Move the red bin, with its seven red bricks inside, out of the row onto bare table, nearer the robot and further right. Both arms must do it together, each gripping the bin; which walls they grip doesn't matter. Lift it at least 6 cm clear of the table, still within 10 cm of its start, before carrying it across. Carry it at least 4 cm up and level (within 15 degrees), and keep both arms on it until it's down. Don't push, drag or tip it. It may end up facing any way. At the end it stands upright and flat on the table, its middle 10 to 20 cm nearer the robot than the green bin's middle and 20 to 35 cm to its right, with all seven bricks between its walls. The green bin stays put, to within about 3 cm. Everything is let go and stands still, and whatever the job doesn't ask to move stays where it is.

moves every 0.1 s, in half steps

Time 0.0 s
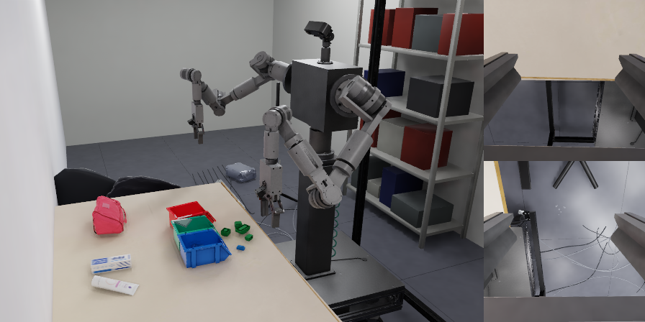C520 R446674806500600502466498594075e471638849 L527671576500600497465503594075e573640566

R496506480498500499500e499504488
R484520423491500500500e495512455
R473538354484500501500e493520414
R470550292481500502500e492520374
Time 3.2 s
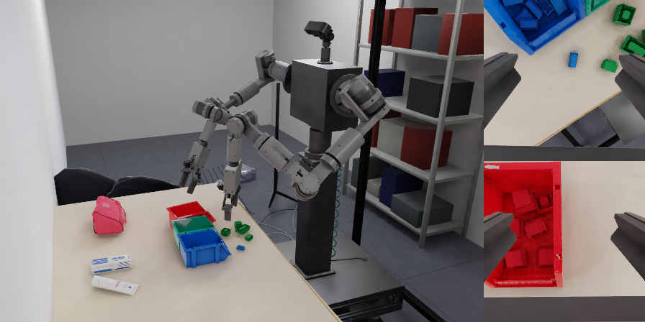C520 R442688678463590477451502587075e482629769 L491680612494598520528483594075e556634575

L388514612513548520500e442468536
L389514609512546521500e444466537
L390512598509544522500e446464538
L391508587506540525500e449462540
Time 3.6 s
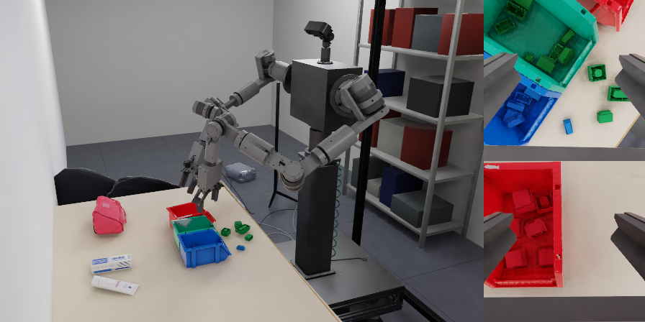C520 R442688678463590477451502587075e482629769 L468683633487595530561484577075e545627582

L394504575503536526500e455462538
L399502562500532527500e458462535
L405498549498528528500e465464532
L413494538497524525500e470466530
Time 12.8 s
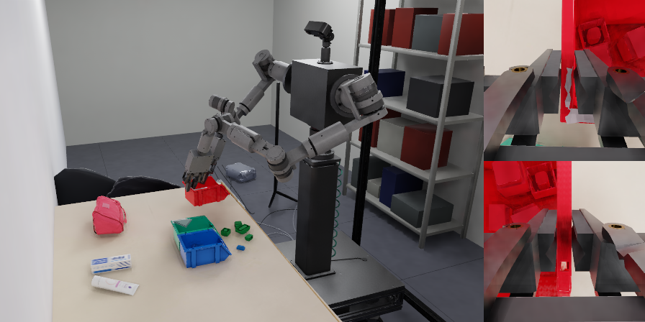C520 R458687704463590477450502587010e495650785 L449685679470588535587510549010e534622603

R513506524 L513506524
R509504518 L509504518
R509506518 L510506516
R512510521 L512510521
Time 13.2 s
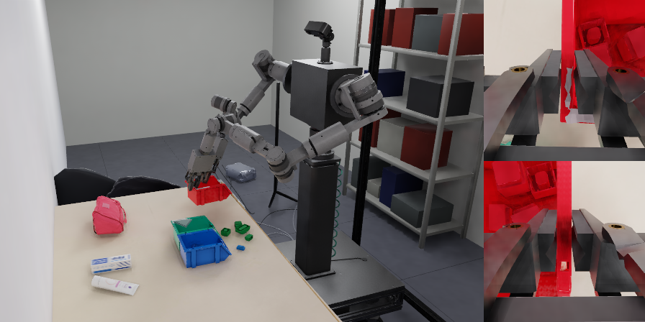C520 R460688708463590477450502587010e496652789 L451686684470589535587510549010e534624605

R514512522 L512512521
R511516519 L509518518
R508522515 L508522515
R507524512 L509522513
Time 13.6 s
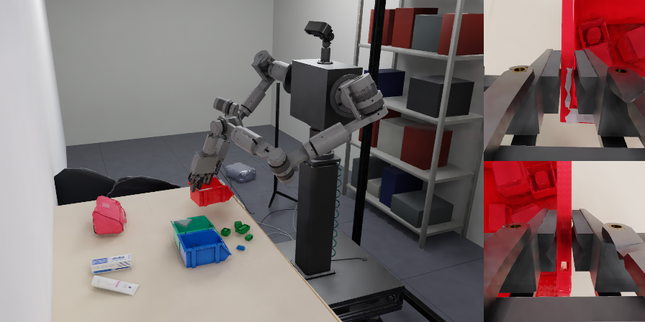C520 R462692712464590477450502587010e498655793 L453690687470589535587510549010e535626607

R505522509 L506524510
R502522505 L502524505
R503522504 L503522504
R501518503 L503518504
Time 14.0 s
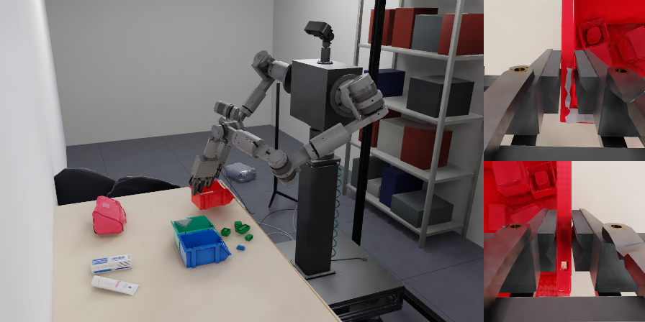C520 R463696713464590477450502587010e499657796 L454694688470589535587510549010e536628608

R501516503 L501516503
R502516501 L502516501
R502514501 L502516501
R500512500e496502509 L502514501
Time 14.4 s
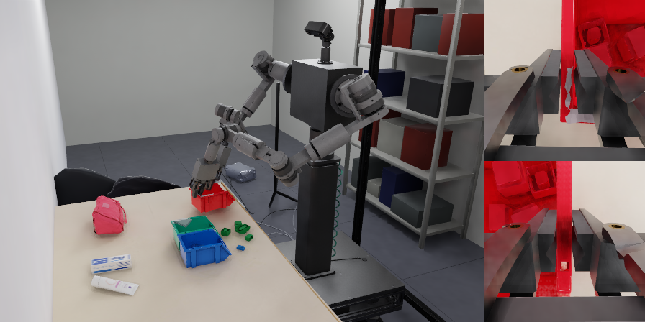C520 R463700714464590477450502587010e500658797 L454697689470589535587510549010e537629609

R499508502e494500508 L501508503
R499506502 L500508500
R500508500 L500508500
R500508500 L500510500
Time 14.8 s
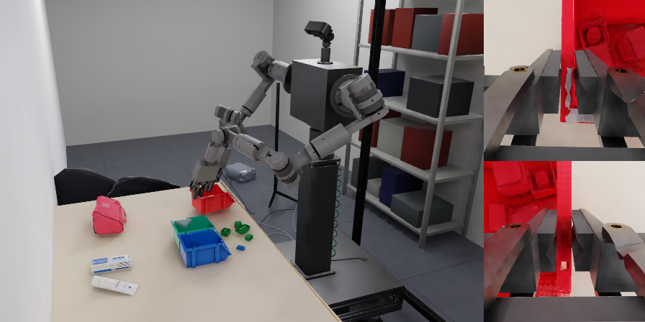C520 R463701714464590477450502587010e500658798 L454699689470589535587510549010e537630609

R500506500 L500508500
R500506500 L500508500
R500506500 L500508500
R500506500 L501506498
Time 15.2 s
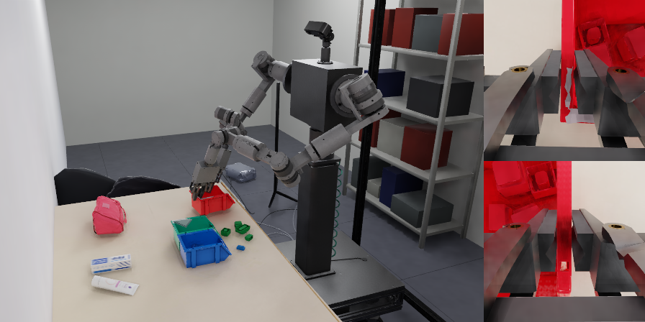C520 R463703714463590478450501587010e500659799 L454700689470588536587510549010e538630610

R498504499 L501506498
R498504499 L500506500
R501504498 L500506500
R501504498 L500506500
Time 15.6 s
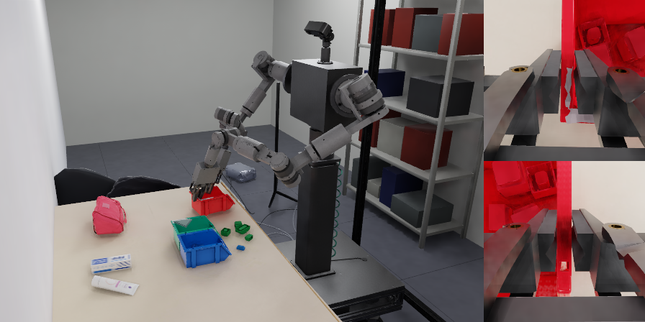C520 R463703714464590478450501587010e500659799 L454701689470588536587510549010e538630610

R500504500 L500506500
R500504500 L500504500
R500504500 L500504500
R500504500 L501506498
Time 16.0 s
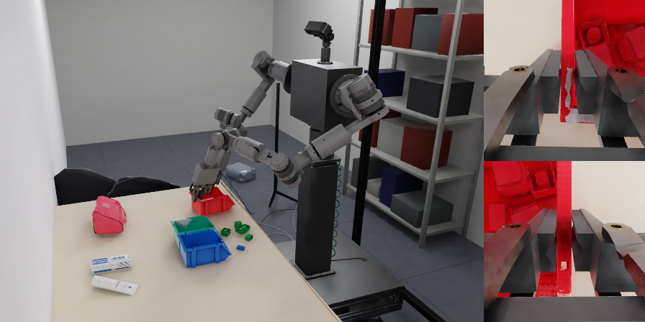C520 R463704714463590478450501587010e501659800 L454702689470588536587510549010e538631610

R500504500 L501506498
R500504500 L500506500
hold
hold
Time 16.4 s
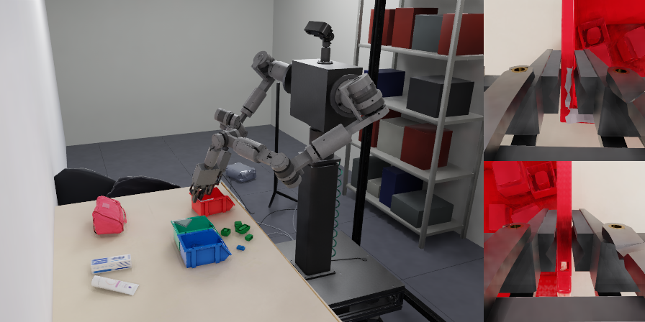C520 R463705714463590478450501587010e501659800 L454703689470588536587510549010e538631610

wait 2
R498500499500498500527 L500500500499502502527
R500500500500498500527 L500500500499502502527
R501500498500500500524 L502502501501498498524
R500502500500500500506 L500500500501498498507
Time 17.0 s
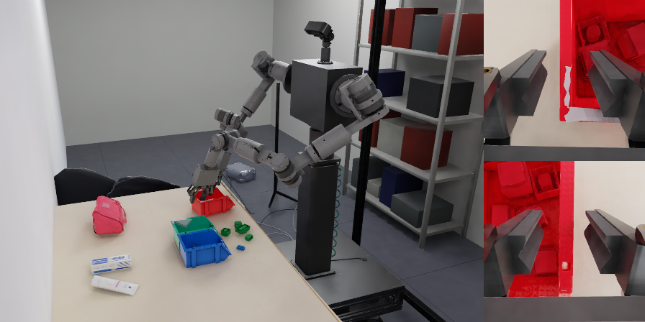C520 R463705713464590477449502586035e501659800 L454704689470589535587511548036e538631610

hold
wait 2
R500486500500500500507 L500486500500500500507
R500472500500500500507 L500472500500500500507
R501450498500500500518 L500450500500500500518
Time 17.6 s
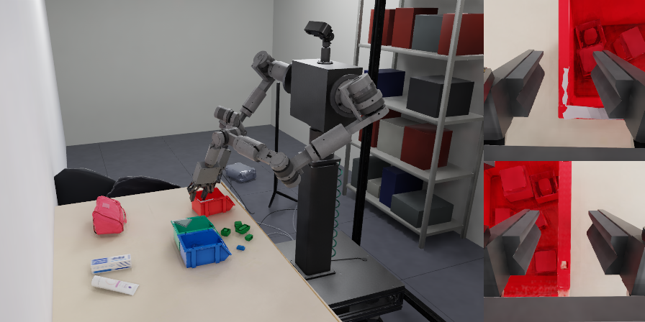C520 R463701714463590477450501586042e499658799 L455700689470589535587510548042e538630610

R500434500500500500515 L498434499500500500514
R499436497500500500522 L498436499500500500522
R499444497500500500515 L500444500500500500515
R501460498500500500514 L500460500499500502514
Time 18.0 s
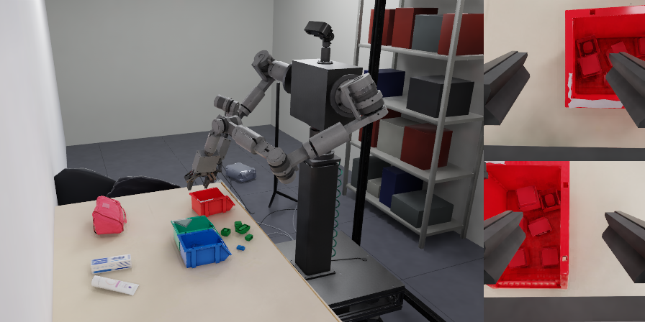C520 R463689714463590477450501587065e496654793 L454687689470589535587511548064e535625608

R500474500500500500507 L500474500500500500507
R500488500 L500490500500500500505
hold
hold
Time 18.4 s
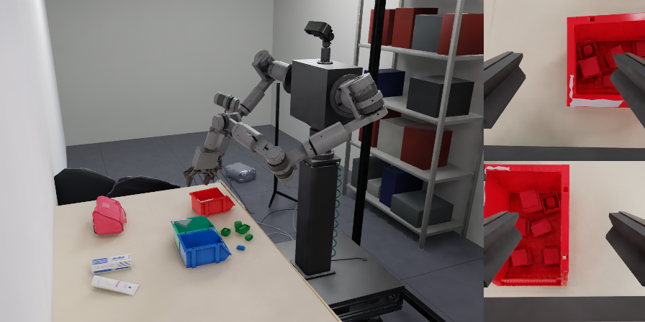C520 R463686713463590477450502587068e495653792 L454685689470589535587511548069e534624608

hold
hold
hold
hold
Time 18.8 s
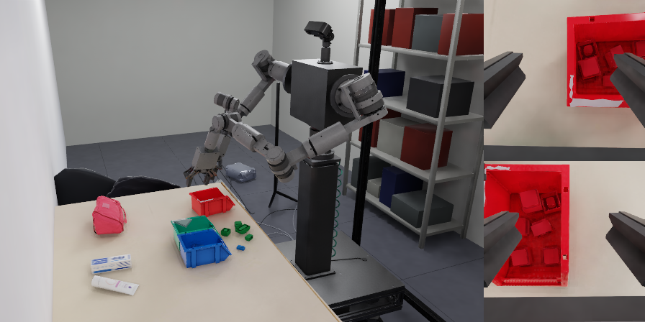C520 R463686713464590477450501587068e495653792 L454685689470589535587511548069e534624608

hold
hold
hold
hold
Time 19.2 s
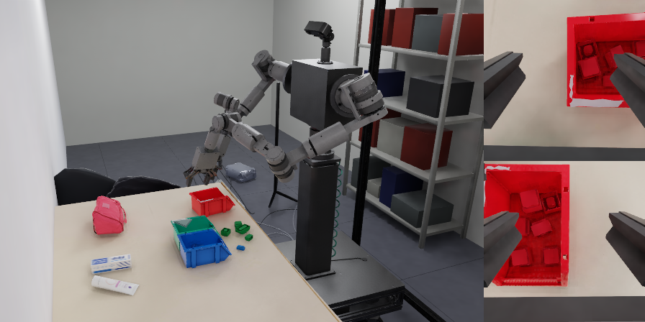C520 R463686713464590477450501587068e495653792 L454685689470589535587511548069e534624608

hold
hold
hold
hold
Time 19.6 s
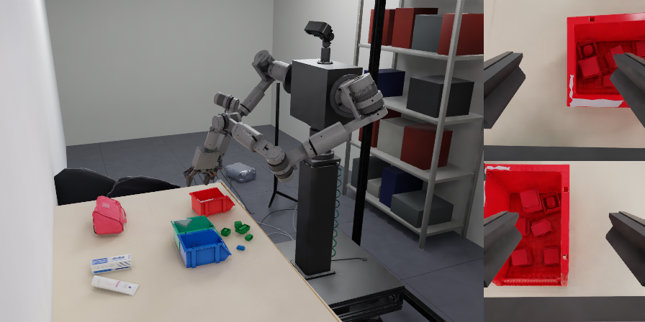C520 R463686713464590477450501587068e495653792 L454685689470589535587511548069e534624608

done
